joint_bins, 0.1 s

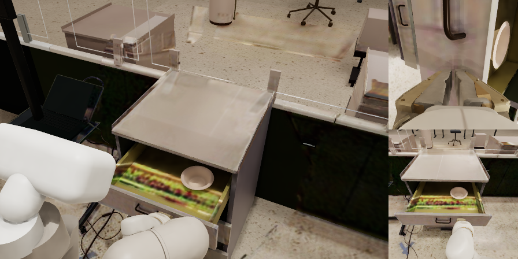R joints -17 12 72 133 -87 53 32, 467 -59 614, 78 -3 -63, 63 -2 78, 0. Camera -232 -425 1678, 73 29 -62, 38 -93 2

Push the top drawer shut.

131 131 123 123 126 128 124 0
